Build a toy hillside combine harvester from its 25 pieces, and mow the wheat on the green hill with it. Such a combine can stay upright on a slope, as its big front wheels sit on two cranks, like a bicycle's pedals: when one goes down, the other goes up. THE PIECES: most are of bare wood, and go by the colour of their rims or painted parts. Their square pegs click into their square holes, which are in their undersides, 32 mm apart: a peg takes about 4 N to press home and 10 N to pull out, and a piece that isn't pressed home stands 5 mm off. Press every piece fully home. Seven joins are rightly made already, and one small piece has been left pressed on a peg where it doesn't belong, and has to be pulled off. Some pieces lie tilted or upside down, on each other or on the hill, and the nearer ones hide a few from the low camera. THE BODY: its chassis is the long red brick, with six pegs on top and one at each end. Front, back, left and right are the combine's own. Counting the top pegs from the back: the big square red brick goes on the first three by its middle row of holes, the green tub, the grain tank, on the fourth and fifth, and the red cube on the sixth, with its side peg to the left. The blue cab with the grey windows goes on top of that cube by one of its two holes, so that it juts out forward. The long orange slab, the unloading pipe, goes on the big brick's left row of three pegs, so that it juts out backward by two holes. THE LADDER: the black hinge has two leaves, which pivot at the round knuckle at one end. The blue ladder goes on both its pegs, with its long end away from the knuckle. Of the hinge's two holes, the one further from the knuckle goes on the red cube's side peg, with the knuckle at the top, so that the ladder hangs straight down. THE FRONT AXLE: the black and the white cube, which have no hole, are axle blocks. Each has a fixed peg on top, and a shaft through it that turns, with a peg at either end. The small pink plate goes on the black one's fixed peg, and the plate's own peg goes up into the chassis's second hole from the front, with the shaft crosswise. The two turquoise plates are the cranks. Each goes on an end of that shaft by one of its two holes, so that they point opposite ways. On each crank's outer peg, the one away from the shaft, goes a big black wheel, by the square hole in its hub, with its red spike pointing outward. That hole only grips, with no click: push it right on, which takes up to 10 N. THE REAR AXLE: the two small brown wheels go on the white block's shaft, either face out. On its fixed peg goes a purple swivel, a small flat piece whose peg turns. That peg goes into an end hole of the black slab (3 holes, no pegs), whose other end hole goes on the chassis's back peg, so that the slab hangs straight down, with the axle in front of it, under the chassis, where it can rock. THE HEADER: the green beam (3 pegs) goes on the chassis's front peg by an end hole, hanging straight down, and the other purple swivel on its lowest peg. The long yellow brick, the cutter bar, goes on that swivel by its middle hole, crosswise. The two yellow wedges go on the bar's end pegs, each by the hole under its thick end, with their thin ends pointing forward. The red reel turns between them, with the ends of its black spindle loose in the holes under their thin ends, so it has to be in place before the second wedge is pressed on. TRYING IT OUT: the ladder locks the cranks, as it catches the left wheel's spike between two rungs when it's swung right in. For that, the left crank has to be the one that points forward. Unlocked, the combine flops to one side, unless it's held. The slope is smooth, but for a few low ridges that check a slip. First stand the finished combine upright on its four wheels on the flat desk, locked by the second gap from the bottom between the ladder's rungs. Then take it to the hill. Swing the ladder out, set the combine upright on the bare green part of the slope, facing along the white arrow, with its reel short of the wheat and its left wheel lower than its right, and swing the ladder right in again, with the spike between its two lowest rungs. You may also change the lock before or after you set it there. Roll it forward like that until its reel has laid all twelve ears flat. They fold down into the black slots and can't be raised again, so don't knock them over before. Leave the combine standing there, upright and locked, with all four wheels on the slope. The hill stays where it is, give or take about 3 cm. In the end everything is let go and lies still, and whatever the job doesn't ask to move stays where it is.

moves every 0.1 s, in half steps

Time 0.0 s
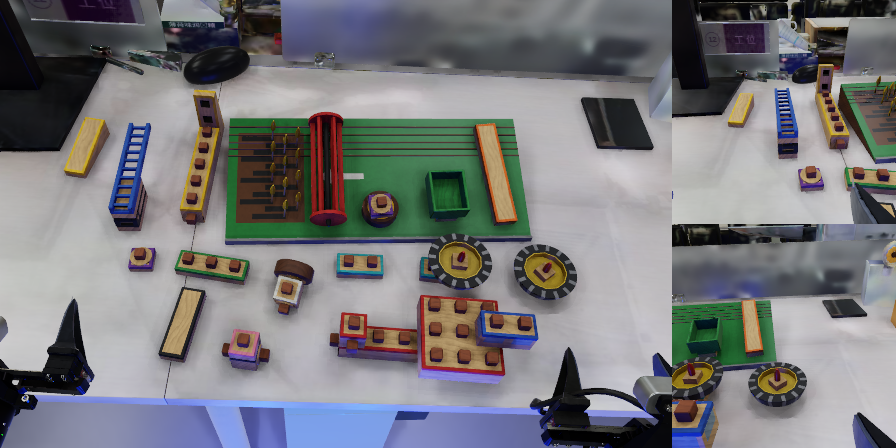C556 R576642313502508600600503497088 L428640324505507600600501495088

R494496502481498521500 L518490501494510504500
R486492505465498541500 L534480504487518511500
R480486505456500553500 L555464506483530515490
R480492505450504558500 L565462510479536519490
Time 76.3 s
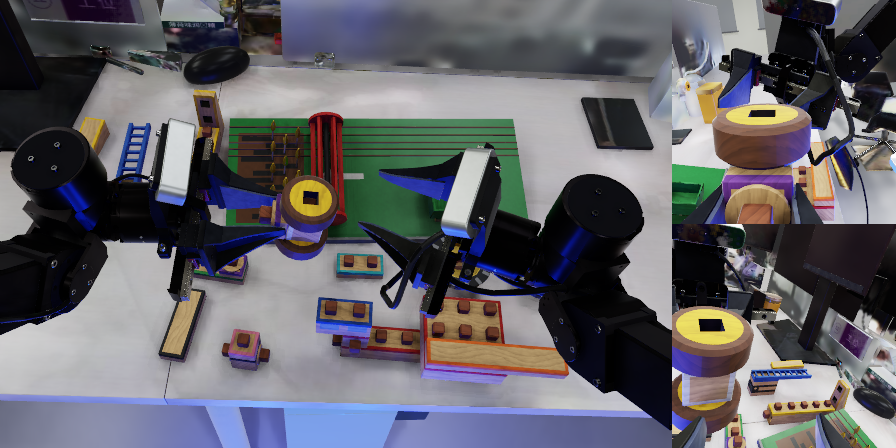C556 R513613338405497532531475591052 L493615334600496499499508400031

R505510480481448517500
R505512480483458513500
R503516482485466509500
R489514485486474507500
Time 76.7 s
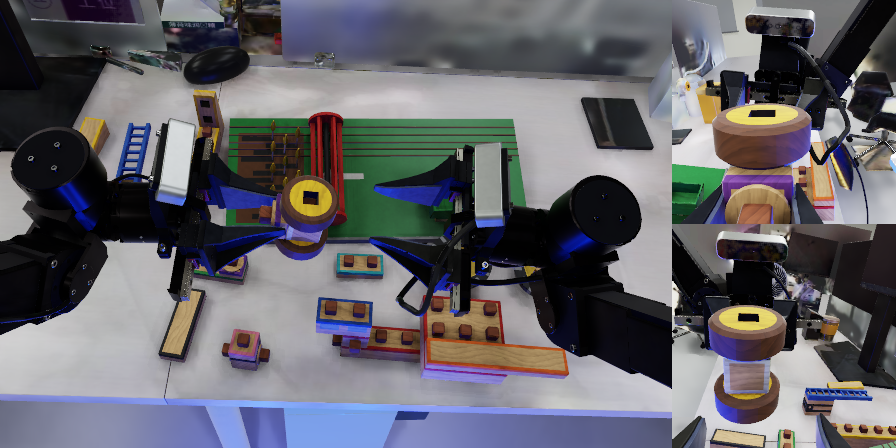C556 R513616336401490507508485599052 L493615334600496499499508400031

R475512488486478507500
R465502490488488507500
R465496492490496505500
R480494499492502503500
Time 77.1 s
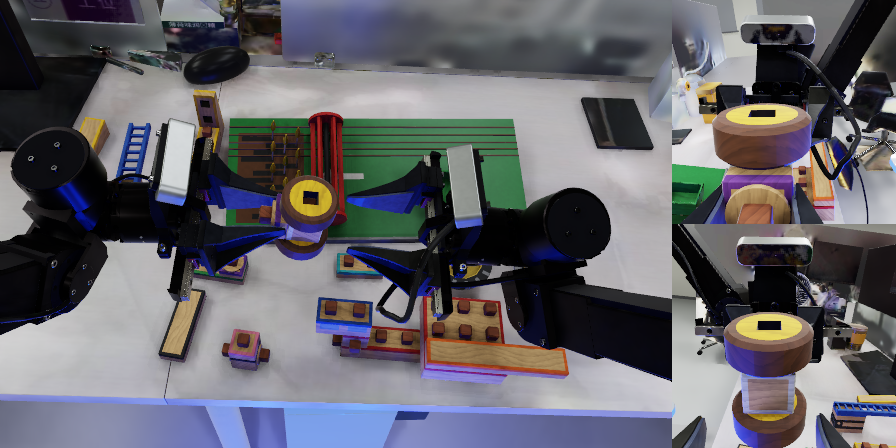C556 R507617334401487499500490600052 L493615334600496499499508400031

R494498504494504502500
R500498506
R500498504
R500500504
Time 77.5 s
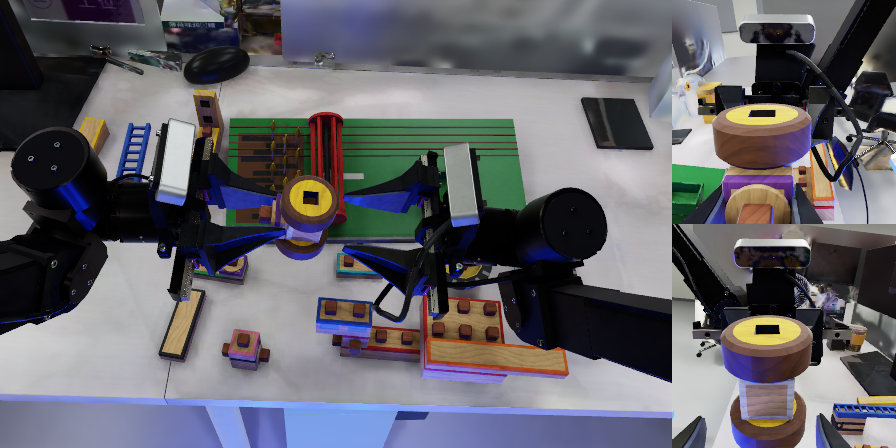C556 R507617334401487499501490600052 L493615334600496499499508400031

R500500504
hold
hold
hold
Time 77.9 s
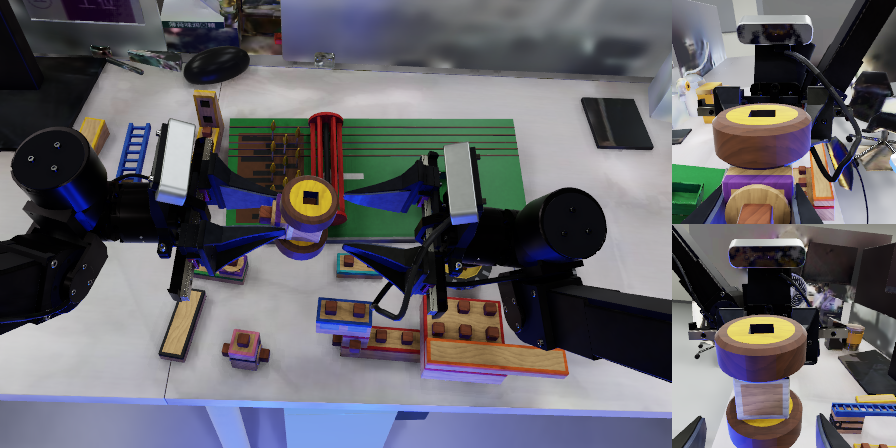C556 R507617334401486501502492600052 L493615334600496499499508400031

hold
hold
R484500499498498500500
R468500498
R460498501
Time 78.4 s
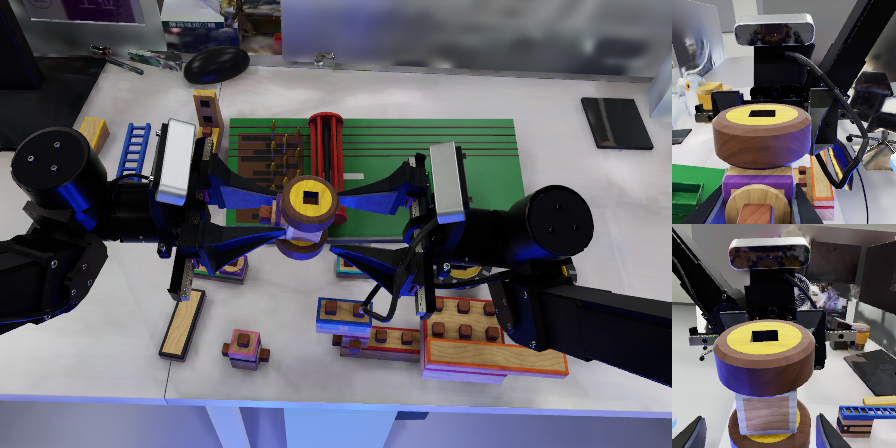C556 R503617334401486499500494600052 L493615334600496499499508400031

R462496505
R470496504
R474498504
R480498503
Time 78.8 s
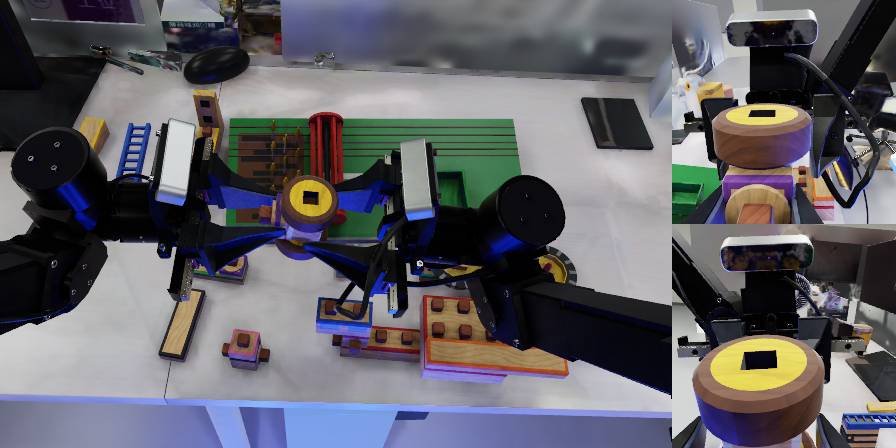C556 R497616334401486500501494600052 L493615334600496499499508400031

R484498503
R490500503
R496500502
R500500502502498502460
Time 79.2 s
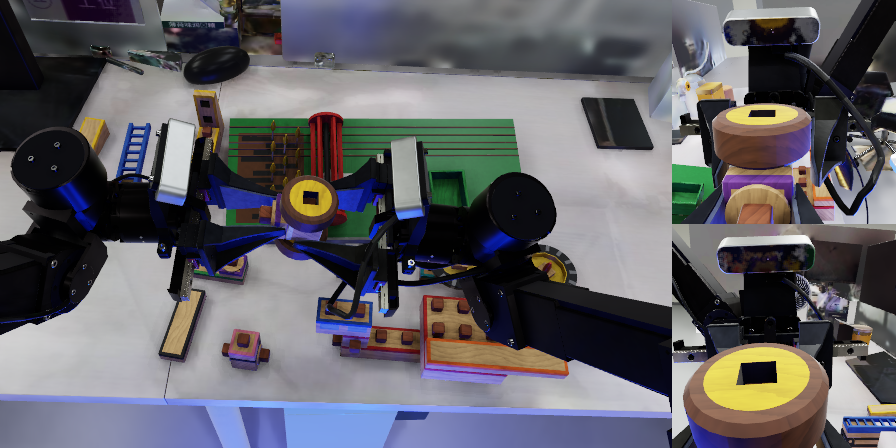C556 R496616334401486500501494600044 L493615334600496499499508400031

R500500502502498502460
R500500502504500502463
R500500500502498500470
R500500500502498500470
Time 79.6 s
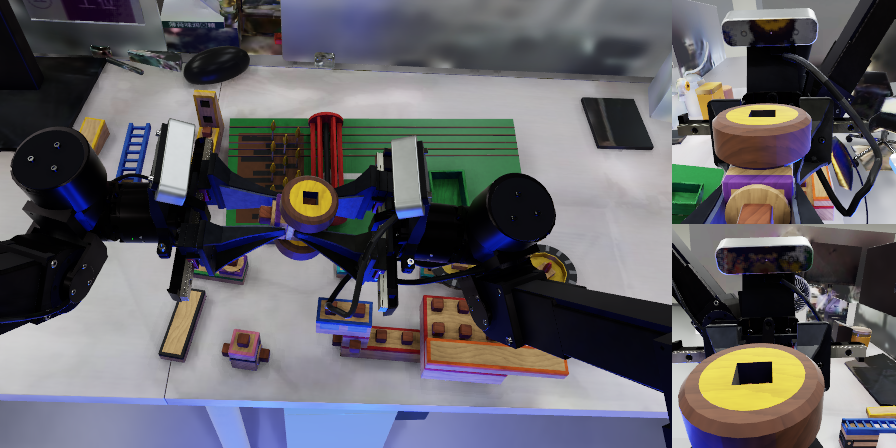C556 R495616334401486500501494600031 L493615334600496499499508400031

R500500500502500500470
hold
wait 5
L500500500500502500519
L500500500500502500519
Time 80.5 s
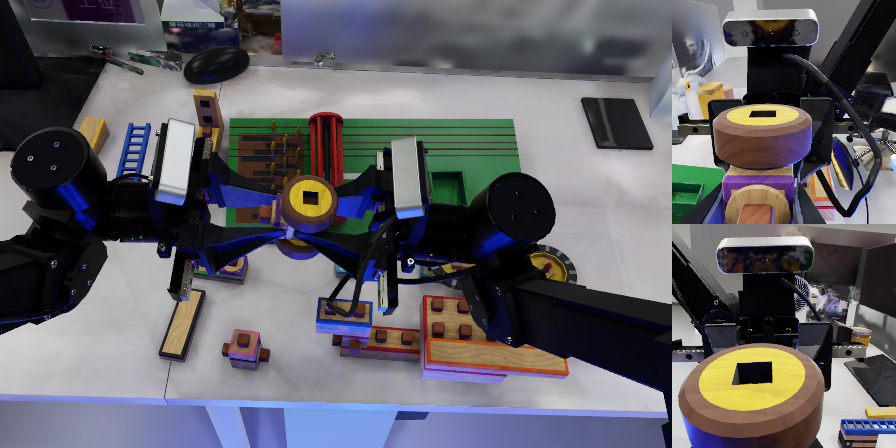C556 R495616334401486500501493600031 L493615334600496499499509400040

L500500500500502500516
hold
hold
hold
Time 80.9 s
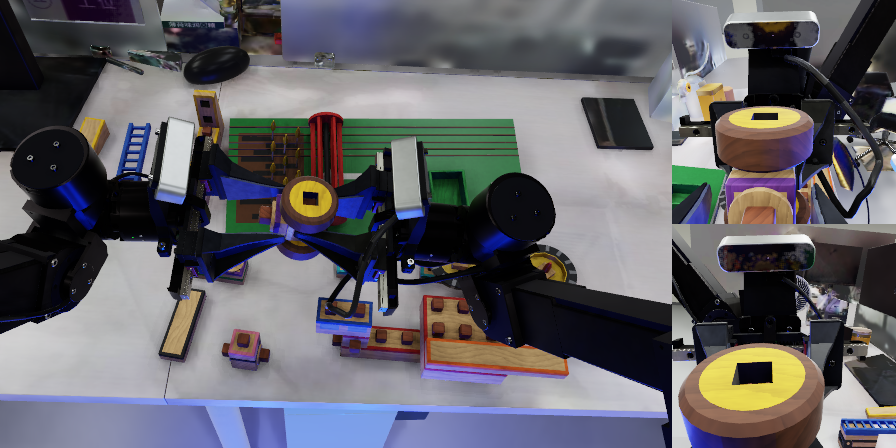C556 R496616334401486500501493600031 L493615335600496499499509400049

hold
L484502499
L468504500
L458504499
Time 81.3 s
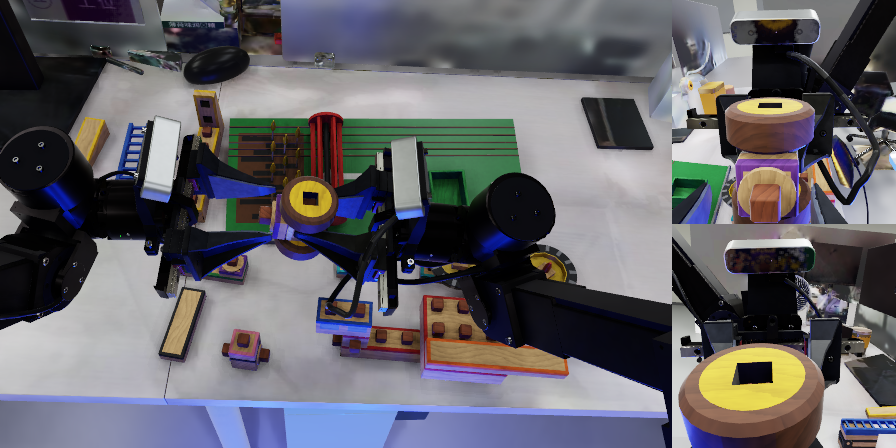C556 R496616334401486500501493600031 L489615335600496499499508400049

L458502497
R516502499498500498490 L476502496
R532504500 L494502496
R550506495500500496490 L500504498
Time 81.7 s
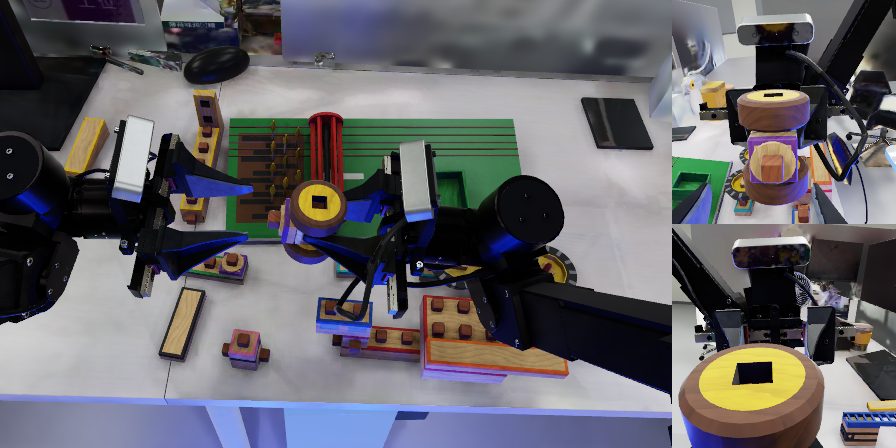C556 R499617334401487500501494600031 L485615335600495498499509400049

R562506492500500494490 L500504498
R571510483499500492490
R579514477499500492490
R574516473499498492490 L513504507486486499500
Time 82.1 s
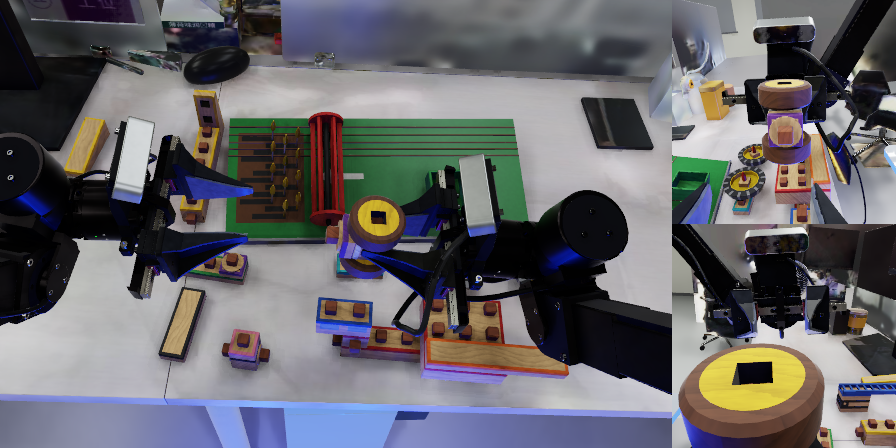C556 R513619331400492502502496600031 L485616335600495499499507400049

R568514473499498492490 L525506514472472498500
R554512476499500492490 L530520524458458499500
R545510477500500494490 L526536528450450501500
R525508486 L514558525448444508500
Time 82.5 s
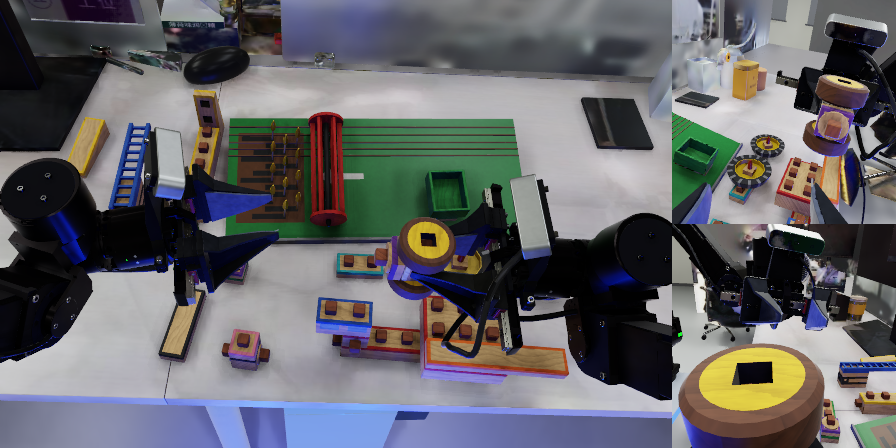C556 R524621327400496502502496600031 L491621337597499525525481405049

R510504493 L503570520449442514500
L487588511451442521500
L472598502454442525500
L453606489460442533500
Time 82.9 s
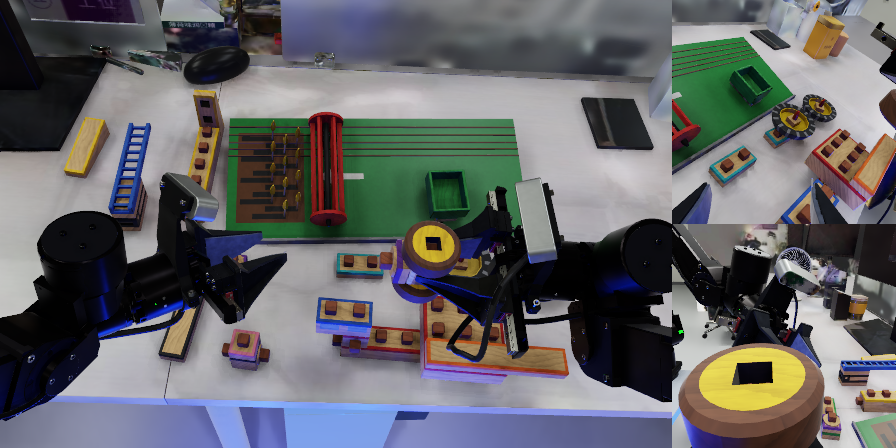C556 R524621326400496502502496600031 L488637338580525555560462430049

L440608480465442539500
L426604473473444542500
L416600468477448544500
L412584468485454543500
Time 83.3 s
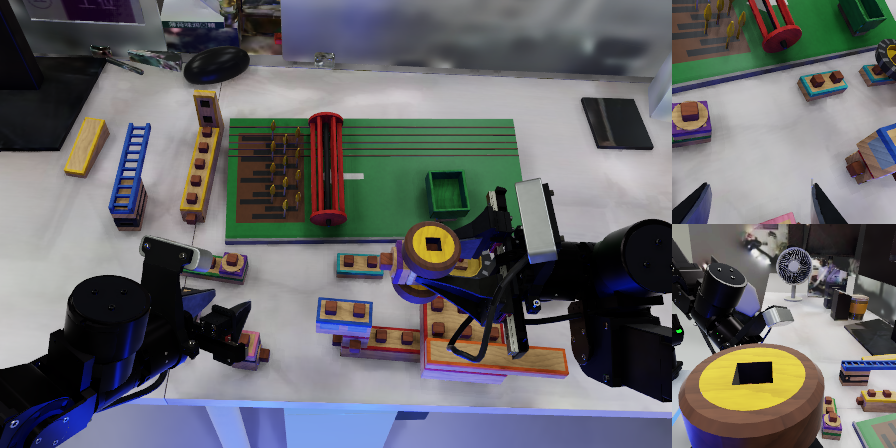C556 R524621326400496502502496600031 L475656332548553570588472461049

L414570468489460543500
L420556473495468538500
L424546479498472536500
L444540496500480528500
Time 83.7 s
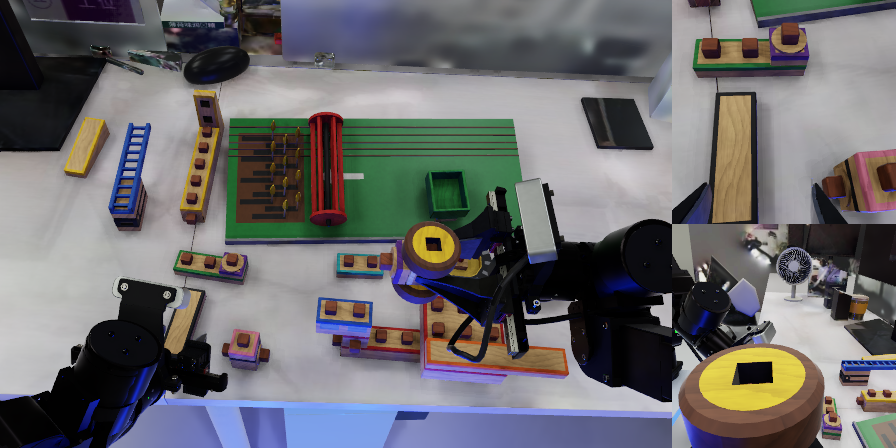C556 R524621326400496502502496600031 L461667327520564574598494479049

L461536513501486520500
L481520513503492510500
L493502509504496504500
L498496506
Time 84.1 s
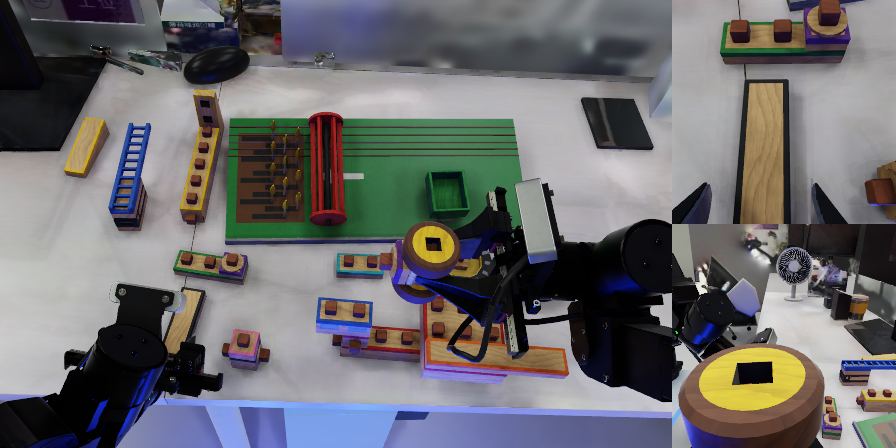C556 R524621326400496502502496600031 L458671328513565575599499484049

L496498502
L496496502
L496496502
hold
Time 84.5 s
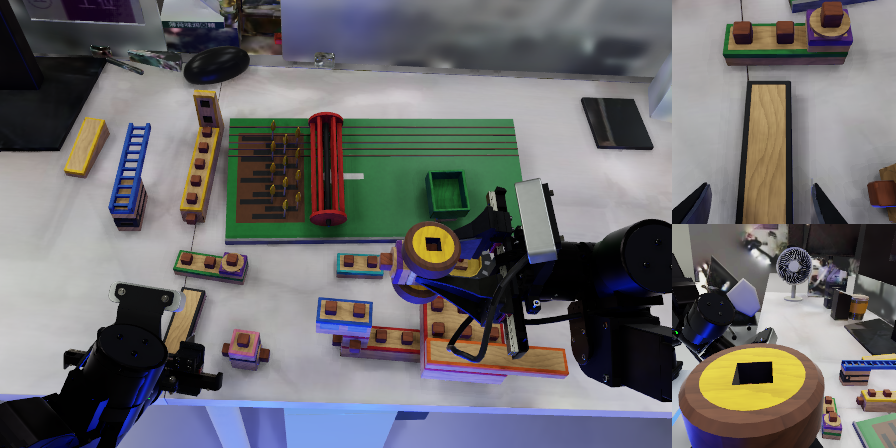C556 R524621326400496502502496600031 L458671328512564575599500484049

hold
hold
hold
R491504509498502500490 L503508514
R481508517494502500490 L508518526
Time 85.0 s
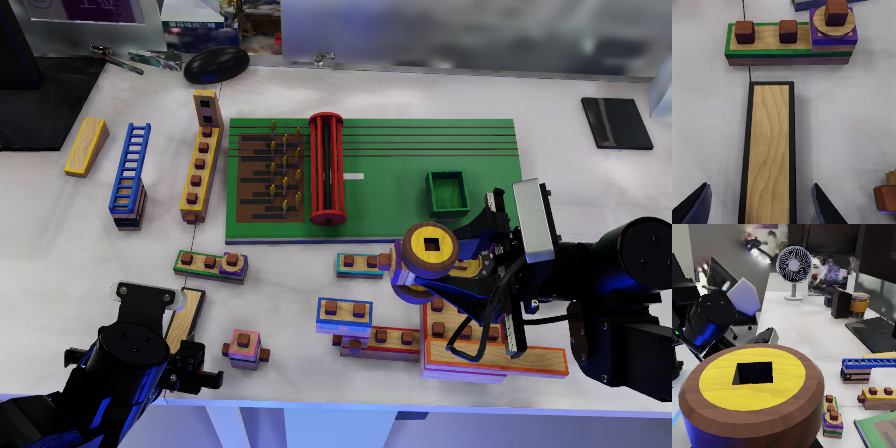C556 R523622327400496502502498600031 L458672330511565575599501485049

R472514528492506503490 L510520531
R466518532492510503490 L512518531
R458524537490512503490 L512514527
R453526539488512503490 L512512523
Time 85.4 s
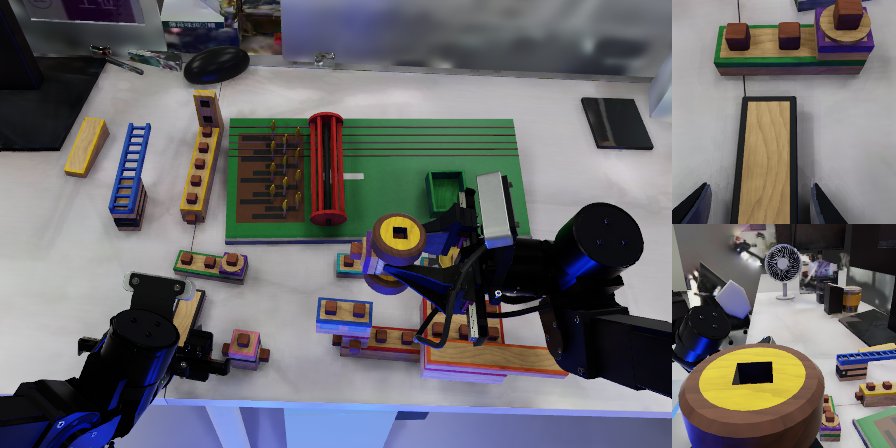C556 R516627332400495507507505600031 L459676335511565575599501485049

R452524533490510503490 L509508517
R454518527494508502490 L507506514
R459506517 L507504508
R463498511 L506502504
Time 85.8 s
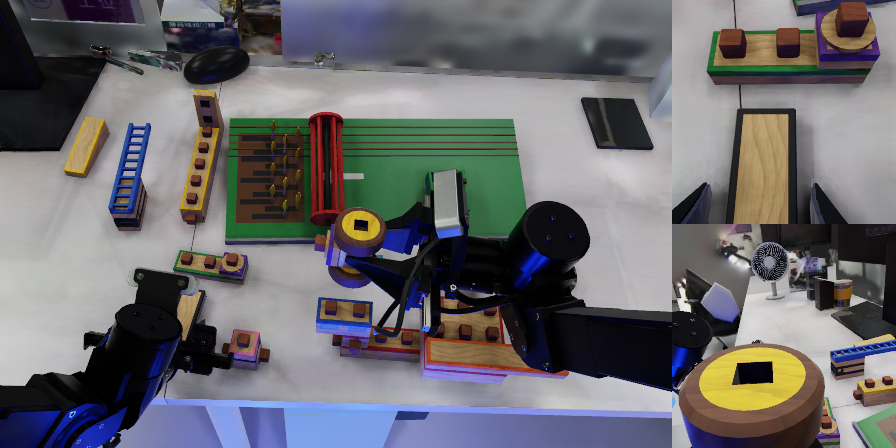C556 R508631336401495511510511599031 L459677337511564576599501485049

R474494508 L506500502500502498460
R486498505 L504500502500502498460
R494498502 L504500500500502498465
R494496502 L504500500500502498470
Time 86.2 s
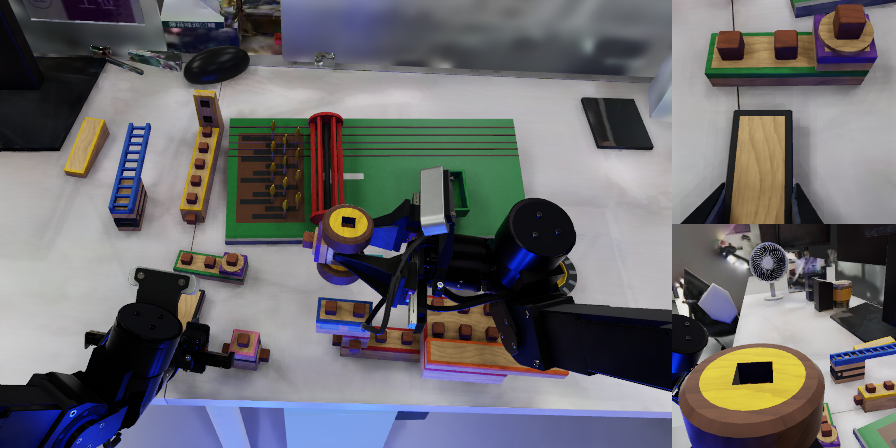C556 R505631337401495511511510599031 L459677337511564576599501484031

R494496502 L504500500500502498470
R496496502 L502500500500500498470
R496496500
R496496500
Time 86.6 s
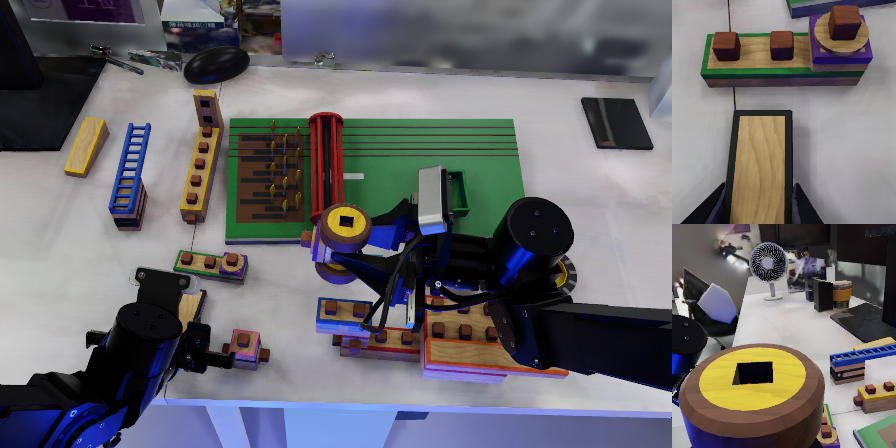C556 R505630337401495511511510599031 L460677337512564576599500484031

L502484502
L504468502500500496490
L515458509501496484490
L525460512502494472490
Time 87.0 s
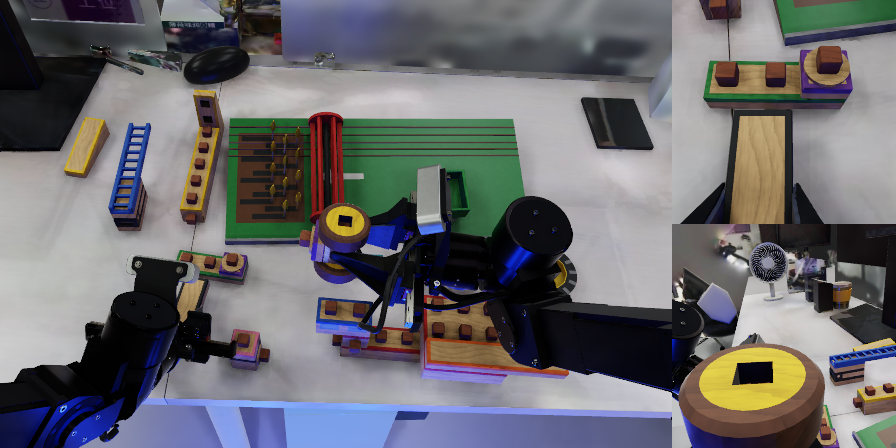C556 R505630337401495511511510599031 L462671338516562577599494485031

L537458517501492458490
L548452523502490446490
L558440528501490434490
L564434530501492426490
